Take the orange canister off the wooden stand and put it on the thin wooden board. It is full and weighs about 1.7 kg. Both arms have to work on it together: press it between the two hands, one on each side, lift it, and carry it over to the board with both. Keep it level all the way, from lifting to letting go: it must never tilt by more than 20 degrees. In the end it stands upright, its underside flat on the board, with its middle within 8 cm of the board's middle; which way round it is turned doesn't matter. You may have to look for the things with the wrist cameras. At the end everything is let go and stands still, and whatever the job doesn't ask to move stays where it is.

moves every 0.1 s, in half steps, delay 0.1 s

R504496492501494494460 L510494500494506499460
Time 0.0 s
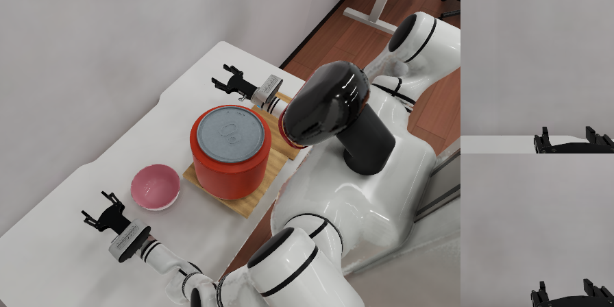C559 R490689440418491556557490582062e583648382 L407698326419505559559499581062e496648256

R509490484502488489460 L520488501489512498460
R516484474501480480460 L537478497485520496460
R517478461500474476470 L549472500481528496470
R521476456500472476483 L553468500478530496482
R521478456503472473500 L553470500475530495500
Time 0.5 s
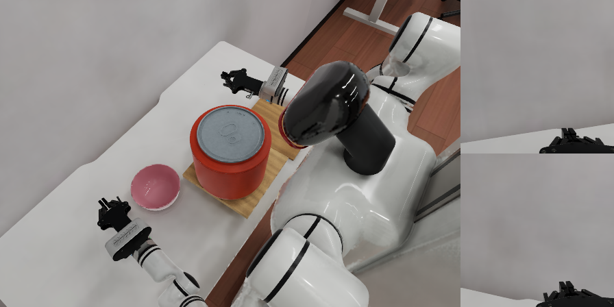C559 R493684433409505541539480590000e603640391 L416693326432517571573510568000e496643237

R521480456503472473500 L554470501477530494500
R522480458502472472500 L555472498478530496500
R524482457502472472500 L556472500476530497500
R524482457503472473500 L556474500475530495500
R524484457502472472500 L556474500475530495500
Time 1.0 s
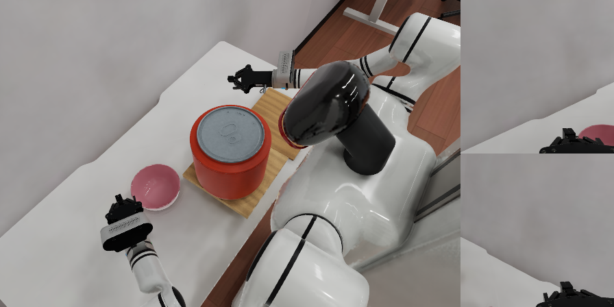C559 R499680422406528517509471595000e616620403 L430686326453536581588518543000e490627220

R524482457502472472500 L553476500476530497500
R524482457503472473500 L556474500476530497500
R524486457505472472500 L556476500474530498500
R524486457505470472500 L557476502474532498500
R524484457503470473500 L556476500475532495500
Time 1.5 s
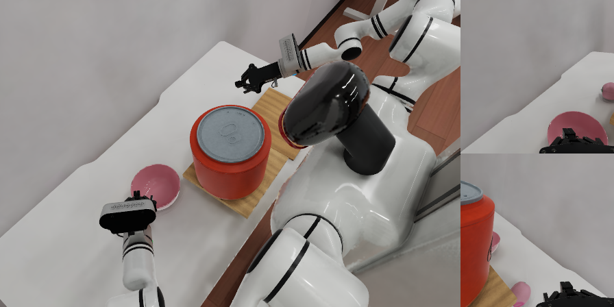C559 R505675411414551495478472593000e613595414 L444680326477555580597521514000e477603218

R525484459505470472500 L555476498476530497500
R526484457506470474500 L553474500476530500500
R526486457506470474500 L556476500474532498500
R526488457505470472500 L553472502477532499500
R524486457506470474500 L552474501477532499500
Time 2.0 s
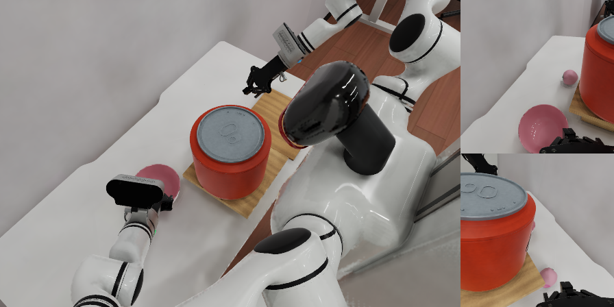C559 R511672400433571477449479584000e596569416 L459675326500572569598515485000e464573236

R525486459506470474500 L554476501476534500500
R525488456506470474500 L554476501477536502500
R521490464506472477500 L551478504480532502500
R514494478504480485500 L533486502487520502500
R512496482504484488500 L526490502490518500500
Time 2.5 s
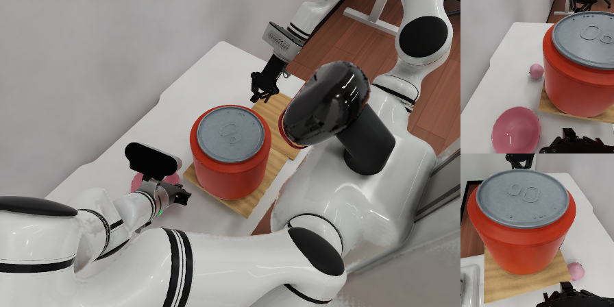C559 R516669390456583467428489569000e581555411 L471670326516583553591509459000e466552260

R512496479501486487500e449472475 L528494498489516498500
R510496479502486489500e447474473 L524492500490516500500
R508498487502492489500 L520494498490512500500
R506498488502492492500 L514494500493510500500
R506498488500492493500 L514496500494510499500
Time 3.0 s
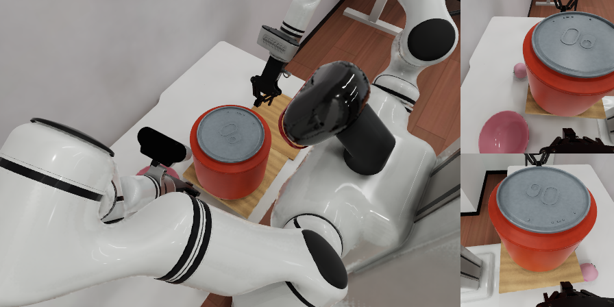C559 R519668386467587464421496561000e571550406 L477668325523587543586503449000e471547270

R506498488500492493500 L513496501494508499500
R506500491503492493500e464486476 L514498500493508500500
R506500491503492493500e460486474 L514496500494508502500
R504500495 L509498499497506499500
hold
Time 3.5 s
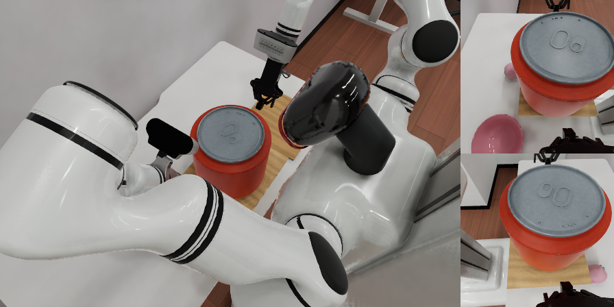C559 R520668383474589463417500556000e566548402 L481668325526589538583500444000e474546275

hold
hold
hold
R494496487 L508498509
R487494477 L515494519
R486492473 L519490524
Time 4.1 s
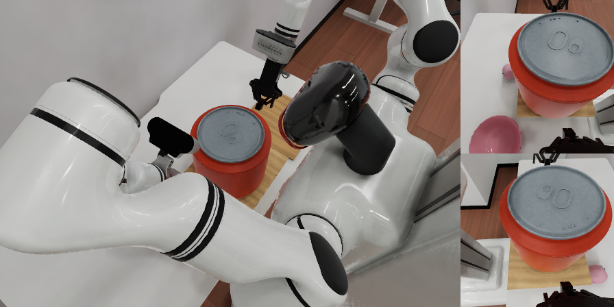C559 R519667381475589463417500556000e565547401 L482667327526589537583499444000e474545276

R487488475 L519488524
R488488476 L516488520
R489488481 L514488517
R492490481498500501500e489492484 L513488515
R494492480496500501500e489494488 L515490514502500499500
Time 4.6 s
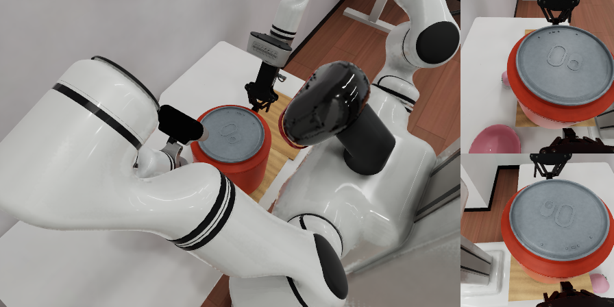C559 R515664376474589463417499556000e563545398 L486664331526589537583500444000e477543279

R498494480 L516492513503502498500
R497490475493498500500 L517490515504502495500
R496486469491496501500 L521486517504502495500
R492480464490496502500 L526480521505502494500
R492470464491496504500 L525470519505502494500
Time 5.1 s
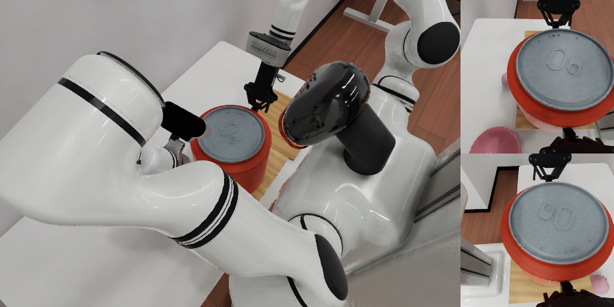C559 R516664376475589462417500556000e562544396 L486664332526589538583500444000e478542279

R491460465492498503500 L523460518505502494500
R490458468491498501500 L524458520505504494500
R492462467490496502500 L524460520505504494500
R490470468491498504500 L524468520505502494500
R490478468492498503500 L525476519505502494500
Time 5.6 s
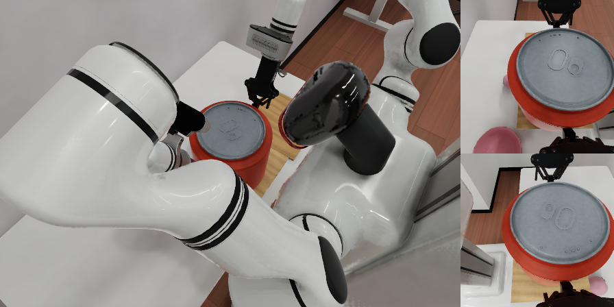C559 R516659376474589462417500556000e564541394 L485659332525589537583500444000e481540278

R492484467492498503500 L527482518505502494500
R492484467491498501500 L527482518504502492500
R490484468490498502500 L525482519505502494500
R488484469491498504500 L524482520505502494500
R490484468492498503500 L524484520505502494500
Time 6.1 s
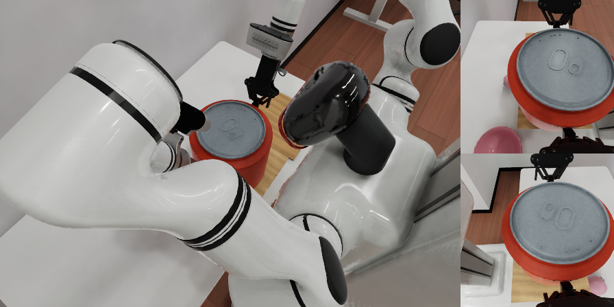C559 R516659375475589462417500556000e564541394 L486659331526589537583500444000e481539277

R488484469492500503500 L524484520505502494500
R488484469492500503500 L524484520505502494500
R490484468491500504500 L524484520505502494500
R496482481491498504500 L532482532505502494500
R503482491491498504500 L540482543505502494500
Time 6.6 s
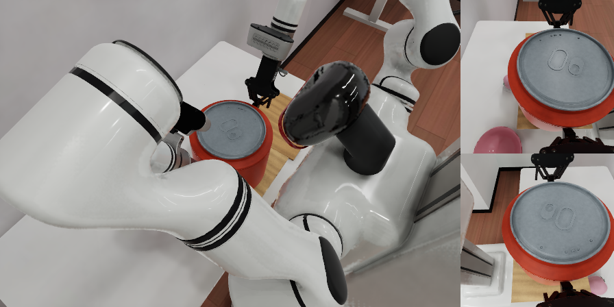C559 R516659376474589462417500556000e566541395 L486659332525589537583500444000e482539279

R516482509492500503500 L550478562505502494500
R524480517490500502500 L557476575505502494500
R529480524490500502500 L563476583508504494500
R527478525491502504500 L564476585508504494500
R523478518491502504500e513500505 L559476578507504495500
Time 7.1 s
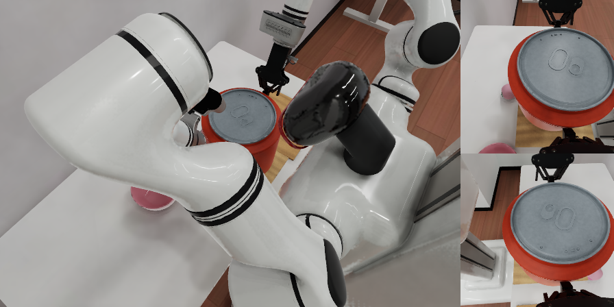C559 R525658388474589462418500557000e571542398 L495658344526589537583499444000e487540287

R523480518491502504500e508502504 L560476580508506494500
R522480521491502504500 L560478583510506493500
R520480518489502505500 L560476580510504493500
R520482518489502505500 L563476580510504493500
R521482520491502504500 L565476584510504493500
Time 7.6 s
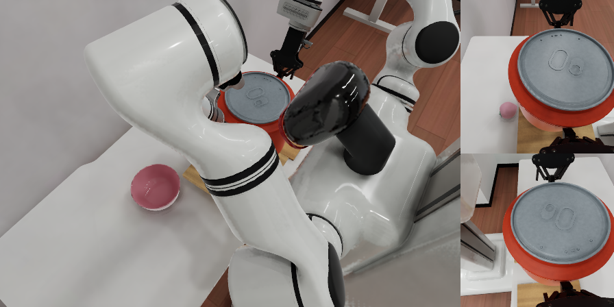C559 R535657401474589463419500558000e575544401 L503658359527588538581500441000e493542296

R519482516491502504500e500508507 L563474583510504490500
R519482516490502507500e497510509 L561476582510506490500
R515484519490504507500 L563478583510504490500
R513486518492504506500 L564476582512504492500
R511488519490504507500 L564478582512504492500
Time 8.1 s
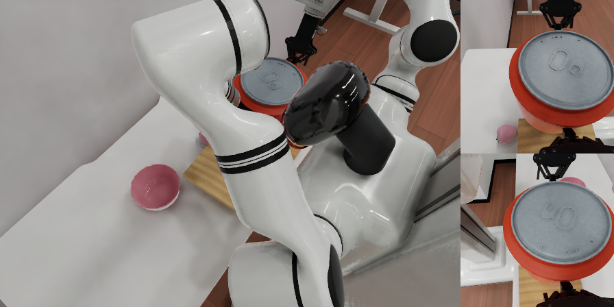C559 R546657415474590466420500561000e576548405 L513658373531587540579500439000e498547305

R512490521490504507500 L564480585512504489500
R508492519491502508500 L561480582512502489500
R504500517491500508500 L560488580512502489500
R504510519491502508500 L561496582512502489500
R500510514491502508500 L560496576509502489500
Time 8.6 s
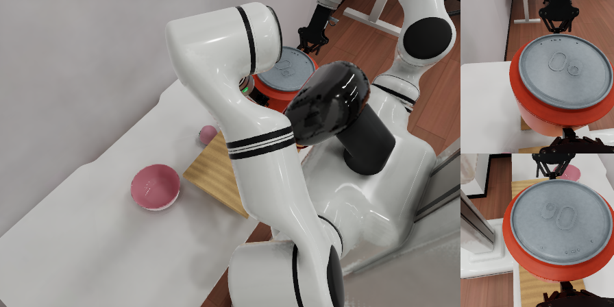C559 R557661428474591468423500564000e577556411 L522661388534584542577501436000e502556314

R491524504490502510500 L552512564509502489500
R484542494490500510500 L542528556510502490500
R479542488491500511500 L537530550509498492500
R473540482491500511500 L534526542508498490500
R465538478491502511500 L528522537508498490500
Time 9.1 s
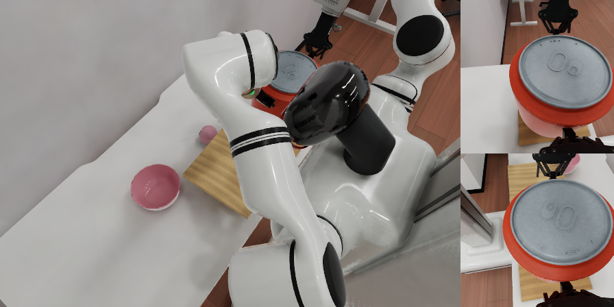C559 R563673435475592469424501565000e577567417 L527674395537583542575500434000e503569320

R461532471491500511500 L523518530508498490500
R462524473491500511500 L523506530509498492500
R460516474491500511500 L523498530509496492500
R462510473491500511500 L523492530506496491500
R461506471491500511500 L525490529506496491500
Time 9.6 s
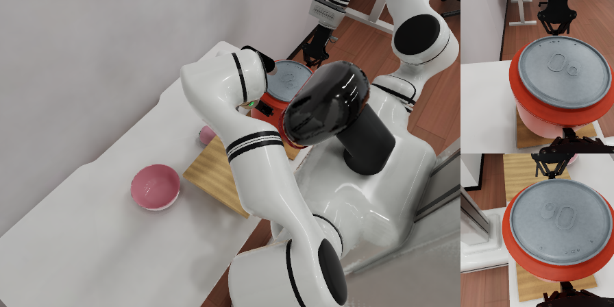C559 R563682435475592470425501566000e577574419 L528683396538582543575500434000e501577322

R458502468489500512500 L521488527507498493500
R457502469489498512500 L520488525507496493500
R458502471491498511500 L521484527506496491500
R460500470491500511500 L521486527506496491500
R458498468489500512500 L523484526506498491500
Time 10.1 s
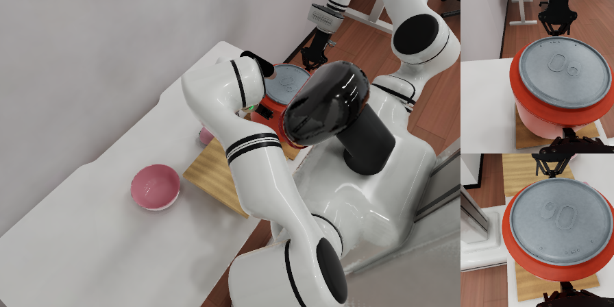C559 R563686436475592470425500566000e576577420 L528687396538582543575500434000e501580323

R459494465488500511500 L518478526507498493500
R457488466489500512500 L518474526507498493500
R457484466489500512500 L518472526505496494500
R458484468489500512500 L518472526505496494500
R458484468489500512500 L518472526507498493500
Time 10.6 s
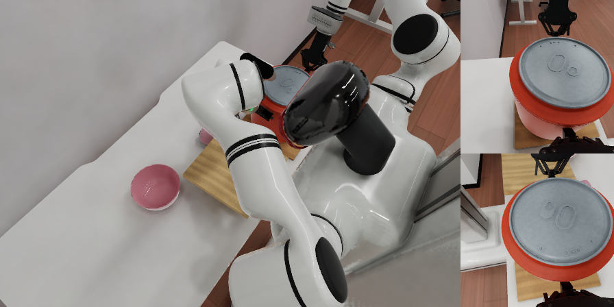C559 R563687436475592470425501566000e576578420 L528687396538582543575500434000e501581323

R457486466489500512500 L520474525507498493500
R457486466489500512500 L520472525507498493500
R460486467489498512500 L520472525507498493500
R460486467489498512500 L522472524506496491500
R460488467488500511500 L522476524504496492500
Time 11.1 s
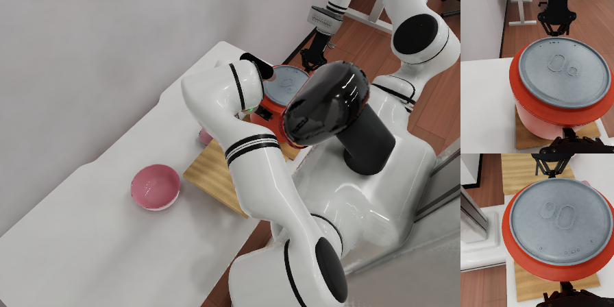C559 R563687436474592470425500566000e577578420 L528688396538582543575501434000e501582323

R460492467488500511500 L522480524504496492500
R459494465489500512500 L522482524505498494500
R459494465489500512500 L517482525507498493500
R457494466489500512500 L515480526507498493500
R500500500500500500500 L500500500500500500500
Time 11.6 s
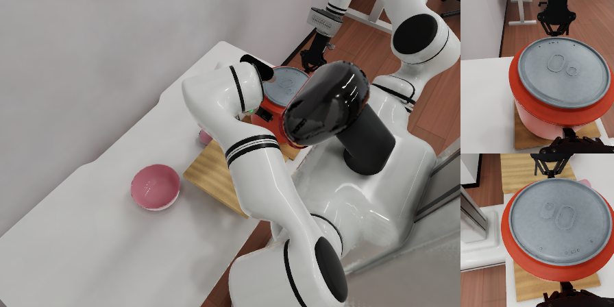C559 R563689436474592470425500566000e577579420 L528689396538582543575500434000e501583323

R500500500 L500500500
R496498498 L502498503
R496500498 L502498503
R501498502 L496496498
R505498507 L493494493
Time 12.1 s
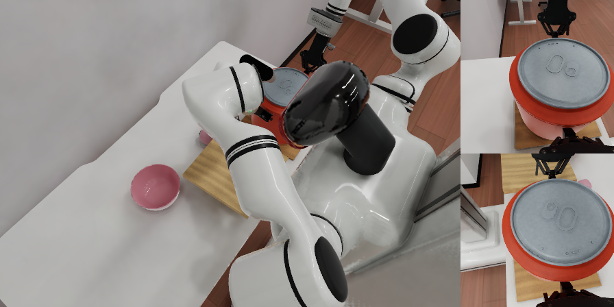C559 R563688436474592470425500566000e577580421 L528689396538582543574500433000e500582323

R513488515500500500540 L485484486502498499540
R518476519500500500540 L483474483502498499540
R519456521500500500540 L483454483499498498540
R520442518500500500532 L484440484499498498532
R515438514500500500519 L489434491500500500519
